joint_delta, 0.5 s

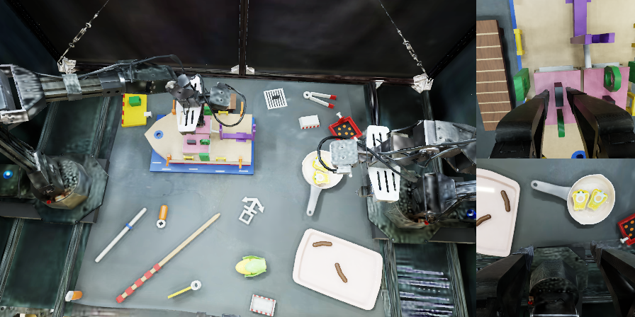R joints -5 -38 34 1 83 -4, 13 -276 233, 1 16 -99, 100 1 1, 63. L joints 30 6 18 -6 51 31, 195 107 108, 4 -24 -97, -100 -2 -3, 18. Camera -208 -18 899, 35 2 -94, 6 -100 0

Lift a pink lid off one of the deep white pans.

L499485479505530495482
